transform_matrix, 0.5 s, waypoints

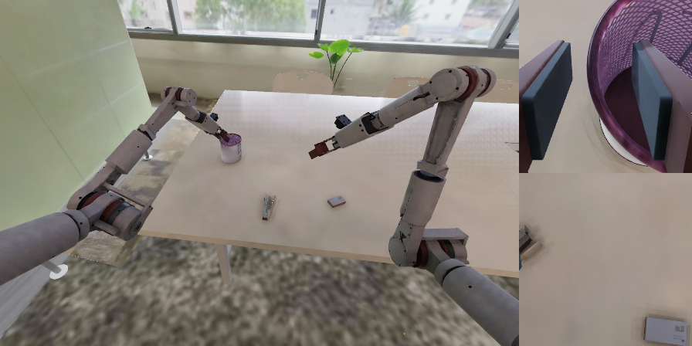R 629 -179 216, 57 32 -76, 50 -87 0, 78. L 918 145 85, 54 -35 -77, -54 -84 0, 30. Base. Head 0 40. Camera 111 1 569, 77 -1 -64, -1 -100 0
right matrix: 0.656 0.499 0.566 0.629 0.380 -0.867 0.323 -0.179 0.652 0.003 -0.758 0.216; gripper: 0.078
left matrix: 0.645 -0.545 0.536 0.918 -0.419 -0.839 -0.348 0.145 0.639 -0.001 -0.769 0.085; gripper: 0.030
base: 0.000 0.000 0.000
head: 0.000 0.700

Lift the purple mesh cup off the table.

right matrix: 0.656 0.499 0.566 0.629 0.380 -0.867 0.323 -0.179 0.652 0.003 -0.758 0.215
left matrix: 0.645 -0.550 0.531 0.920 -0.428 -0.835 -0.346 0.146 0.633 -0.004 -0.774 0.086; gripper: 0.000
head: 0.000 0.699
